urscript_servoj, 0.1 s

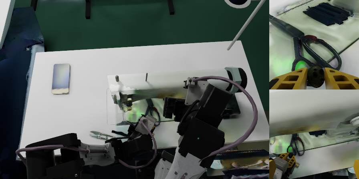R joints -33 50 75 -80 -13 -19, 174 -282 286, 59 -10 -80, -17 -98 0, 93. L joints -78 107 41 27 -35 -25, 183 -174 42, 70 -50 -51, -59 -81 0, 19. Camera -29 -103 885, 41 -3 -91, -7 -100 0
servoj([-0.5773, 0.8699, 1.3040, -1.3981, -0.2324, -0.3260]) # right
rq_move(2) # right
servoj([-1.3568, 1.8754, 0.7239, 0.4736, -0.6074, -0.4317]) # left
rq_move(203) # left

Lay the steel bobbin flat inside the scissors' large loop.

rq_move(1) # right
servoj([-1.3573, 1.9044, 0.7685, 0.4593, -0.6064, -0.4318]) # left
rq_move(222) # left
